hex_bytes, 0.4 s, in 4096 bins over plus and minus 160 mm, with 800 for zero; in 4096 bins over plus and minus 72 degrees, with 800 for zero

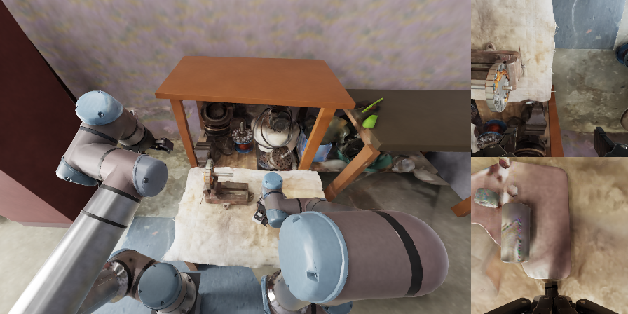R 132 881 429, -3 100 -2, 43 -1 -90, 0. L -292 473 496, 0 87 49, -100 -1 1, 88. Camera 895, -1 71 70, 100 1 0

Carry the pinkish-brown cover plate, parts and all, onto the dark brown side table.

83780A8278018127D4FFF800800800800800800000
